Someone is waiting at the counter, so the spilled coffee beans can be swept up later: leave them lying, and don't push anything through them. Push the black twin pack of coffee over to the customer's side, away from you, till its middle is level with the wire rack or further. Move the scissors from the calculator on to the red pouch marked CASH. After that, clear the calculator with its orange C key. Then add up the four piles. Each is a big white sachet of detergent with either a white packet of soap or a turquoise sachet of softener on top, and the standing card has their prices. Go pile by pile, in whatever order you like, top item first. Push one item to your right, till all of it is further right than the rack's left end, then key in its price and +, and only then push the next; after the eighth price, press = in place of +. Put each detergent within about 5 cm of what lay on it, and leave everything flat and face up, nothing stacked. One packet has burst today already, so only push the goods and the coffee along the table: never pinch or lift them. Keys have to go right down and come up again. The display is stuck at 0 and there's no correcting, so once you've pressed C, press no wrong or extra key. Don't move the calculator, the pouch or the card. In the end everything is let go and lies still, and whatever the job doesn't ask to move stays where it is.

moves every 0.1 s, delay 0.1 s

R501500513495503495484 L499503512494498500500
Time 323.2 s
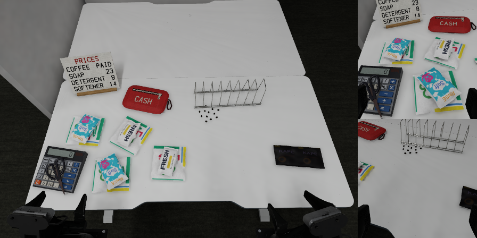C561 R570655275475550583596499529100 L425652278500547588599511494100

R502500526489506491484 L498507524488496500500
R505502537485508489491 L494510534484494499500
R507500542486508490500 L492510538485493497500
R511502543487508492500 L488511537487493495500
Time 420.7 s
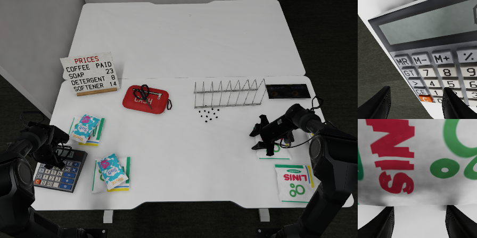C561 R576714339462593501499500400051 L374701316459591491581532451052

R533502498
R526501498
R519501498
R515501498
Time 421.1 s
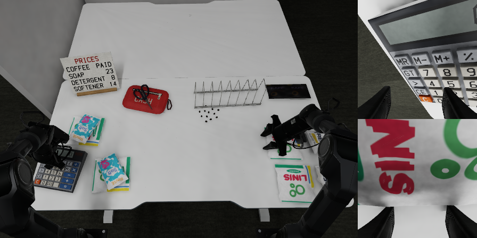C561 R586714339462593501498501400051 L374701316459591491581532451052

R507500498
R500499498
R490488498
R484477498
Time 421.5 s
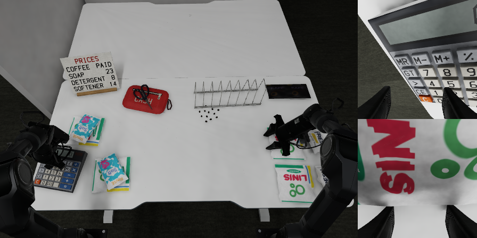C561 R588714339462592501498501400051 L374701316459591491581532451052

R481467498
R480461497
R487472497
R493484499
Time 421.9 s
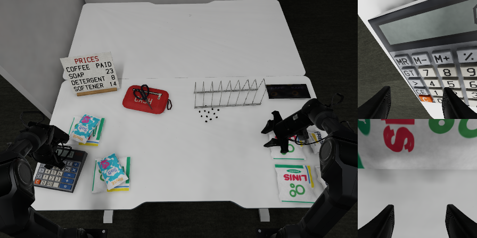C561 R583705339462592500499500400051 L374701316459591491581532451052

R498493500
R499495500
R500496500
R499496500
R499496500
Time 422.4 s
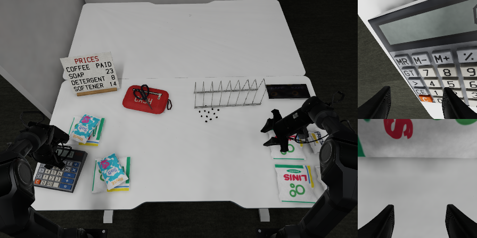C561 R582703339462592500499500400051 L374701316459591491581532451052

R499497500
hold
hold
hold
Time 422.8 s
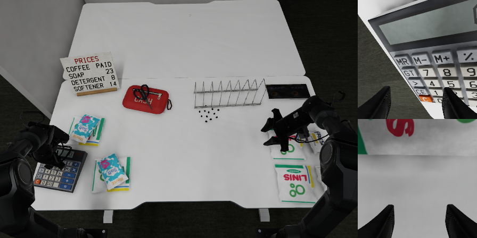C561 R582702339462592501499500400051 L374701316459591491581532451052

hold
R510495493501497495500 L499507501
R520491486501495491500 L498515501
R529487479502493487500 L498520501
R533487475502492485500 L499521500
R536487473502492484500 L500518500
